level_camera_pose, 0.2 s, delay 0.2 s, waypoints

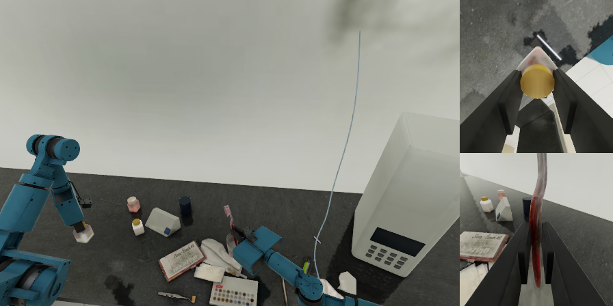R 25 665 492, -62 26 74, 76 -1 65, 10. L -487 593 463, -2 100 -4, 64 -2 -77, 27. Base. Camera 802, 0 55 83, 100 -1 0
R506666373438526574576499565010 L378648366498600496564498423027 B500500500

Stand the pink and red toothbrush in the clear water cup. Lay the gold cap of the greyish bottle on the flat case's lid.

R506671373438526574576499565007 L378649366498600495565498424021
